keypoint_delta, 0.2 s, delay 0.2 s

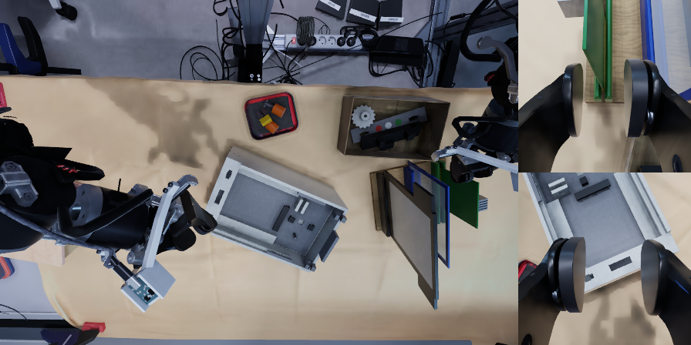R -91 312 -192, 54 64 -54, -74 7 -66, 35. L 367 445 -153, 21 51 -83, -97 -1 -25, 25. Camera 553, -2 95 -32, 100 2 0

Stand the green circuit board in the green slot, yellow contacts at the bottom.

R500500500504500503497500497 L492456540476490489525490500
